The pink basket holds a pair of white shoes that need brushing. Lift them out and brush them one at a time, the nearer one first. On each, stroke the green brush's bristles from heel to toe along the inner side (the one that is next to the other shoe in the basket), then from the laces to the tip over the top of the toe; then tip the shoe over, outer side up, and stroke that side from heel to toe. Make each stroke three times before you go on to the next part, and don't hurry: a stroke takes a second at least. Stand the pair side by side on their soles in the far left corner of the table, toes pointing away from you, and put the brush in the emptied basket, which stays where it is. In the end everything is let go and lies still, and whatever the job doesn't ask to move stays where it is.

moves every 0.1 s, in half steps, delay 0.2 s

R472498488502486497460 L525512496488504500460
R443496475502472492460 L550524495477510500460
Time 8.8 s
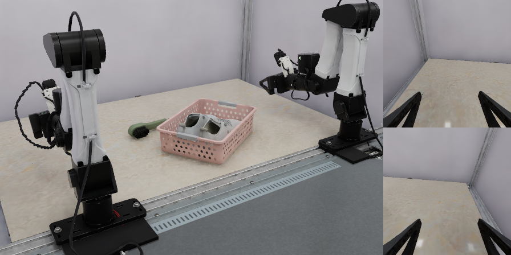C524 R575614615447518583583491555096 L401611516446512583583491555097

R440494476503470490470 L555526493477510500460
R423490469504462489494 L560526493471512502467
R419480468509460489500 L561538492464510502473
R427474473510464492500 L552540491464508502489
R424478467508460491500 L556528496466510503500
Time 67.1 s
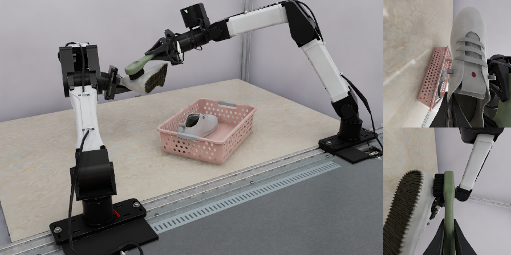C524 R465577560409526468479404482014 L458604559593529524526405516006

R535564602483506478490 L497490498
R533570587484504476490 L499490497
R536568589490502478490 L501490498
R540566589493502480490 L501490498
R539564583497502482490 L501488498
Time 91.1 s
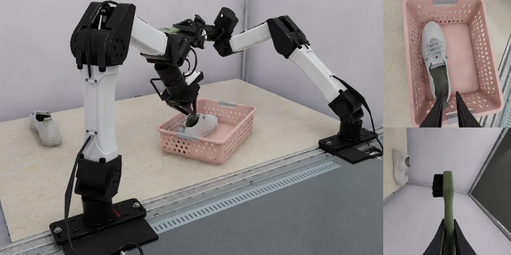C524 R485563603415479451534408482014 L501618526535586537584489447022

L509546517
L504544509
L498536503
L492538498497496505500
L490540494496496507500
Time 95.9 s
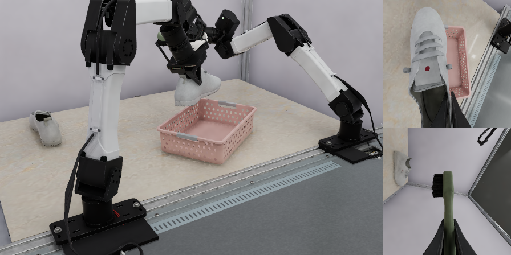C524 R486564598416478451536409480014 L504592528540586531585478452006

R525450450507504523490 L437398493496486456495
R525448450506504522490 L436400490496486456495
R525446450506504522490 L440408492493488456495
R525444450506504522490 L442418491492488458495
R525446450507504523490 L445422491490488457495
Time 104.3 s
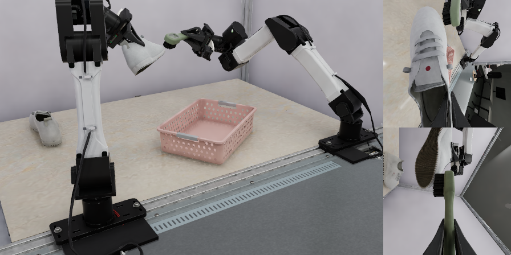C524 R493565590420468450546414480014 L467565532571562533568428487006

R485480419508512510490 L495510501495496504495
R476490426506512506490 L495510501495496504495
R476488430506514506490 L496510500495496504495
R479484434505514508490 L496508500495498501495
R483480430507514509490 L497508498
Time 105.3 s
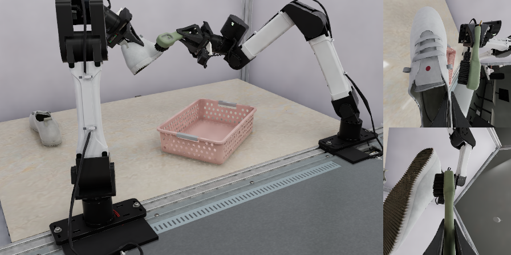C524 R489559552421468448553422468014 L466565533569563535570430487006

R475488432507510509490
R465496437507508509490
R458502445508508507490
R448522481502504504490
R440544516498502499490 L501502503
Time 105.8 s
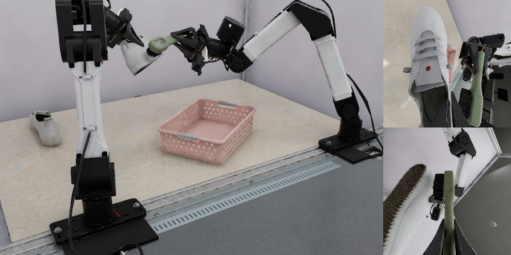C524 R485558535421467448555425464014 L466566532570563534570429488006

R445554535496500495490 L501502503
R472542563491498495490
R496530586488494493490 L508496502
R506530601485494491490 L512494500501502494495
R505534614488498488490 L511494497500502493495
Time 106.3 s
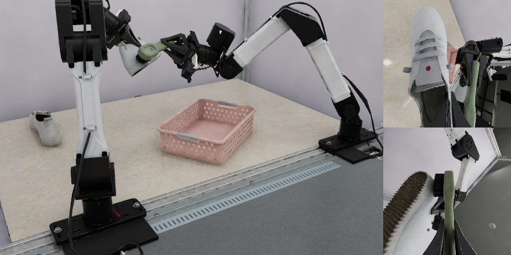C524 R479562533423466446557425466014 L464567532567565534572432489006

R501538617489500487490 L510492494499502495495
R496542609490502485490 L512494491497502494495
R496546614492508482490 L510494492499502495495
R497550612494510478490 L510494492
R495548604499512478490 L508496495
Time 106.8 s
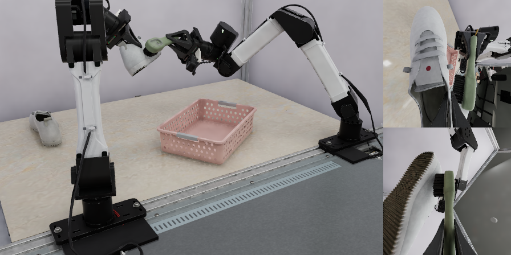C524 R482562552423464448556423470014 L465567533568565535571431489006

R499544608496510479490 L508496495
R503540613493508480490 L505496496
R505540610491506481490 L505498496
R505548617484498479490 L505498496
R504556619477488480490 L502498497
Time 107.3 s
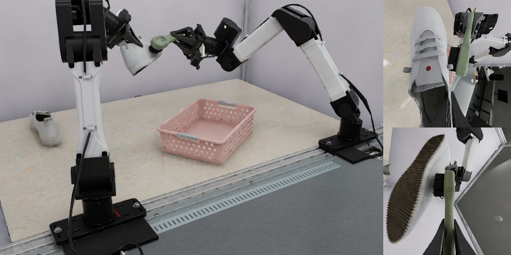C524 R485562567419469450551421467014 L465566533569563534570429490006

R502558610474486480490 L501496498
R506560612476488481490 L499494497
R510556606481488482490 L500492500505502503495
R509548591488486486490 L499490502506502501495
R532508556495492492490 L496490502508502502495
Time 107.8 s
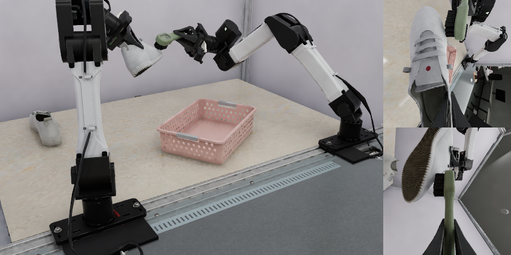C524 R486565584420467449550416476015 L466567532570564533570429492006

R554470518503496499490 L491492507507500504495
R555452470508500502490 L490494508505498503495
R548436435514502508490 L489498510504496505495
R539426423517504515490 L487502511502496504495
R519436413519506516490 L487506511500494504495
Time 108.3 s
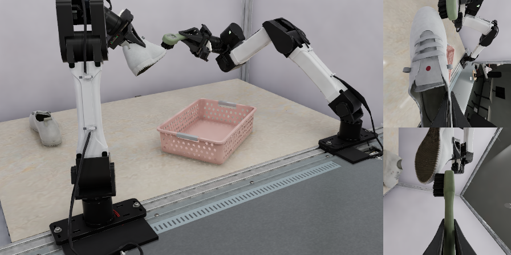C524 R491567592419468450547414481014 L467566531571562532568428488006

R499458411513508513490 L488510509498496503495
R485480419507512509490 L491512507495496504495
R479488425505512508490 L492512505495496504495
R477486428505514508490 L492514505495496504495
R479484434507514509490 L494516503494496503495
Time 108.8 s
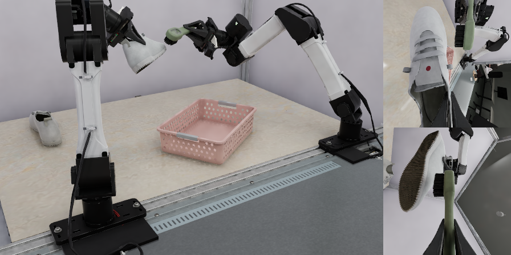C524 R493559573422468447551418474014 L467564532571562534569429485006

R483480430507514509490 L495516504494498503495
R485476426508514510490 L496514502495498501495
R489478428508514510490 L496512502
R487476427508514510490 L498512503
R487478427508512510490 L499510502
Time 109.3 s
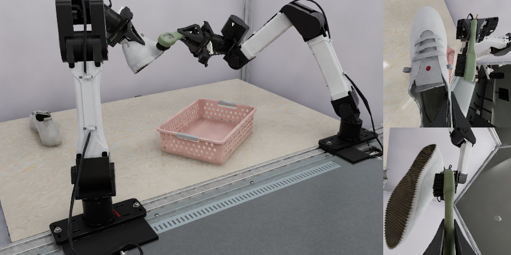C524 R489559556421468448553421469014 L467565532570563534570430487006

R488480430508512507490 L499508502
R475490432508510507490 L500506500
R463498436508508507490
R458502445507508509490
R448522481502504504490
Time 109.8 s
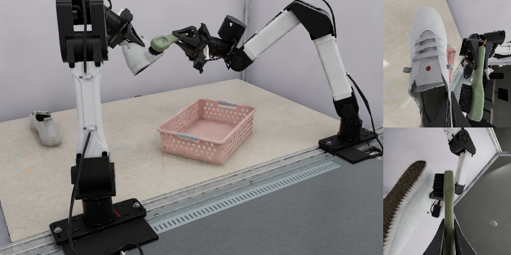C524 R486558539421468448554424464014 L467566532570563534570430488006

R440544516497502501490
R445552535496500495490
R473540561491496495490
R498530587488494493490 L509494496
R509530598485492491490 L510494494499502495495
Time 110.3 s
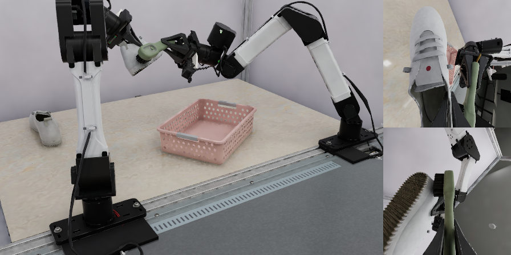C524 R478562532422466447557426465014 L465567533567565535572432489006

R507532613487496490490 L511494493497502494495
R502538615489500487490 L511494490497502494495
R497540607490502485490 L512494488497502494495
R496546614494508483490 L511494490497504494495
R495548611496510479490 L510492492
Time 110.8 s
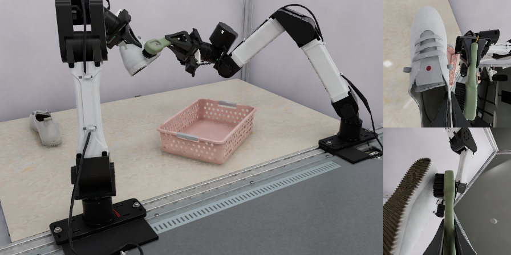C524 R481562546424464446557424470014 L464567534567565535572431489006

R496546602497510477490 L508490495
R500544607494510478490 L505490499
R503540613493508480490 L504490500
R504538611491506481490 L503490502505502499495
R505544617485498482490 L502492504506502501495
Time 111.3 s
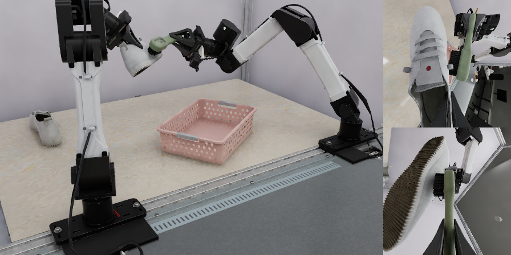C524 R484563562420468449552421468014 L465567532569564533570429491006

R505554617477490480490 L501492503506502501495
R504560607474484480490 L500494504507502504495
R506562608477486480490 L500494504507502504495
R509556603482486483490 L500492504508502502495
R509550587489486484490 L500492504508502502495
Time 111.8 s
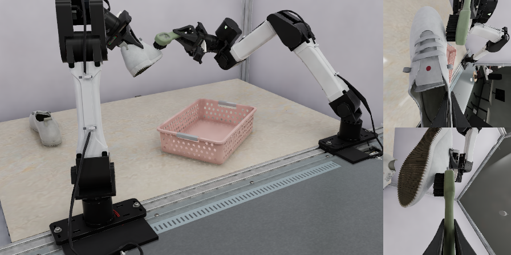C524 R486564580420467449550417474015 L466567532570564532570429492006

R526518557494490490490 L499494506506500501495
R543488525500494496490 L497496505
R552460482506498501490 L494498506
R556442452512500507490 L491500507
R546438453513500510490 L490502506
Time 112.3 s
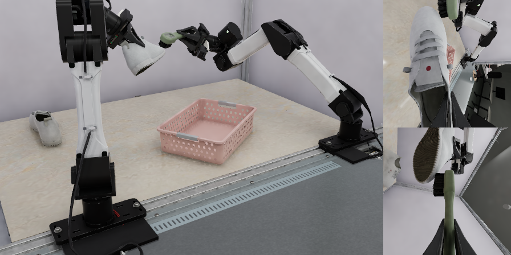C524 R489567594420467449548415480014 L467566532571563532569428489006

R534438466515500514490 L491504504
R519462483513500510490 L491504499
R507490492505500503490 L493506496495496504495
R505496496 L493506496495496504495
R505494496 L493508496495496504495
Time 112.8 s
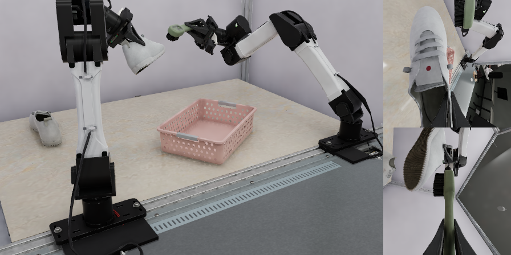C524 R495560589421466449550417477014 L467565533571562534569429486006

R505492496 L493508496495496504495
R505492496 L495510497495498501495
R505492496 L497510498
R505492496 L498510499
R505492496 L499510497
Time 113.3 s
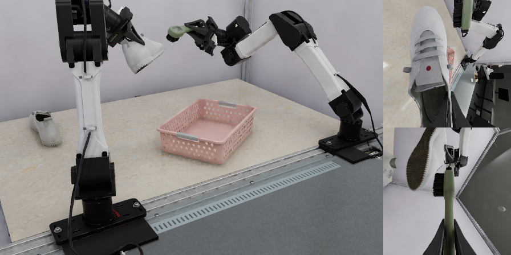C524 R495560589421467449550417476014 L467565533570562535570429486006

R504494498 L499510497
L500508500
L500508500
R499504502 L500508500
R499504502 L499506502
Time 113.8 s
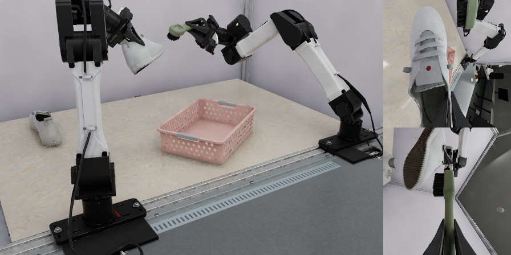C524 R495559588421467448551418475014 L467565532570563534570429487006

R499504502 L501506503
R499504502 L501506503
R499504502 L501506503
L501506503
L501506503
L501506503
L501506503
L501504503
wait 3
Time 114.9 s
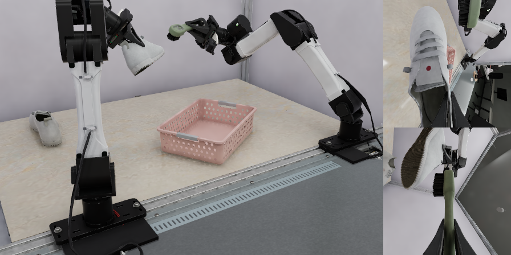C524 R495559588421467448551418475014 L467566532570563533570429489006

hold
R487506499491500492490 L500506500509502517495
R476510497482502483490 L499516497514502531495
R466514499475502476490 L494522499519502546495
R460510497469504470490 L494512499529504554495
R459500499466508471490 L486494504535504558495
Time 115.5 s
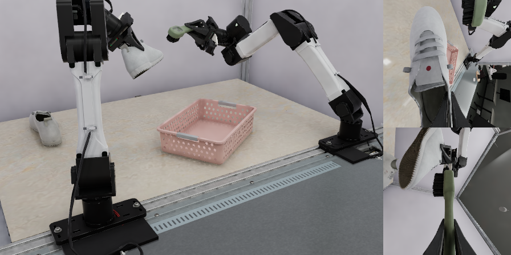C524 R494561588420468449548415478014 L466570532566568532573433489006

R459500503464510470490 L477492507539502560495
R459500503463512469490 L471496513538500562495
R456504504461512468490 L469502517535500563495
R457504502461510468490 L473500519533500562495
R458498501463510469490 L472498520535500563495
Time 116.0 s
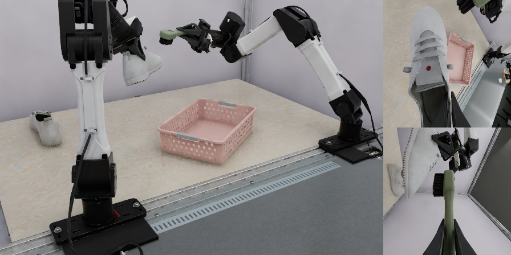C524 R488563586415475455532405493014 L466576531546581538589459479006

R461492500464510470490 L473496519534500560495
R462484498465508472490 L474492517536498561495
R464478490477510477490 L479488516532500552495
R466474482488512481490 L484486511528500542495
R474466469503512488490 L487480511525498529495
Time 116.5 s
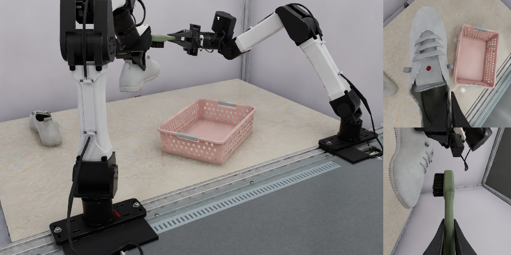C524 R479568585408485463511402514014 L465584530520588544595493470006

R482458459513508494490 L485476510521496519495
R489452459519506500490 L487470511520496514495
R495456474515504502490 L487464513519496511495
R498458480512504503490 L488464512518496508495
R500460484510502503490 L488464512518496508495
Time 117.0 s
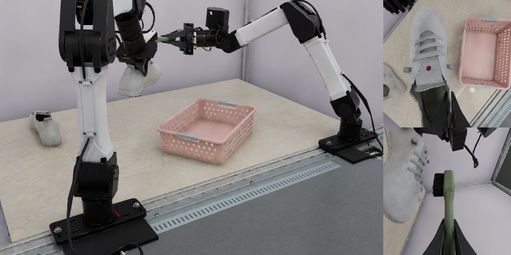C524 R476567578406493466503401512014 L466587530514588545594502467006

R501460479509502505490 L487464511518494508495
R503454476510500506490 L487464511518494508495
R504452474509498508490 L487464511517494507495
R505454475509498508490 L489468510515496506495
R504458477508498507490 L492476509511496504495
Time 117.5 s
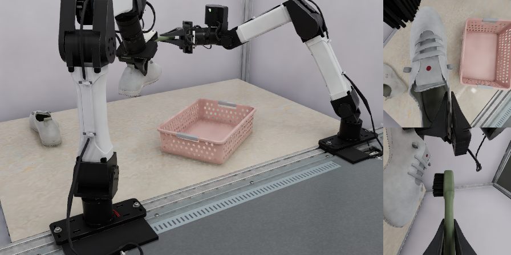C524 R475565575405495468502400507014 L465585530512587548595504468006

R502464480506498506490 L496488507508498502495
R503468483504498505490 L499496506
R504470489504498505490
R505470491504498505490
R504468493504498505490 L501504498
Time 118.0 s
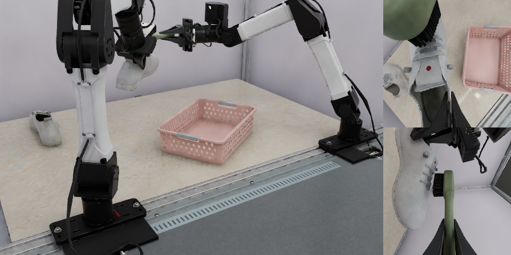C524 R475563573406495467503400505014 L464582531510584553595508469006

R505468491503498506490 L501504498
R504468493503498506490 L501504498
R503472495503498506490 L501504498
R500478496 L501504498
R499488497
